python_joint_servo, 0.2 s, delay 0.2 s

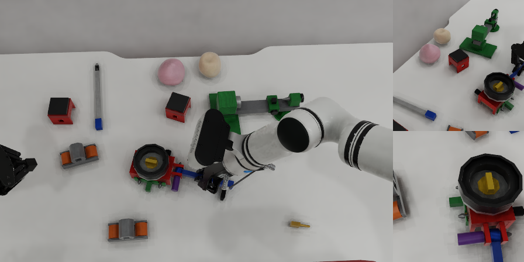R joints 59 111 -147 -42 89 38 -43, 374 13 28, 12 43 -89, 96 -27 1, 10. L joints -11 -64 112 70 58 60 -95, 348 299 190, 32 -59 -74, -87 -48 0, 0. Camera 95 37 796, 45 -2 -90, -5 -100 0
right.servo_j([1.033, 1.943, -2.561, -0.731, 1.556, 0.658, -0.750])
right.gripper.move(0.010)
left.servo_j([-0.191, -1.121, 1.960, 1.217, 1.010, 1.044, -1.660])
left.gripper.move(0.000)

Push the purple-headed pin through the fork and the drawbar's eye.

right.servo_j([1.057, 1.988, -2.485, -0.595, 1.638, 0.697, -0.930])
right.gripper.move(0.000)
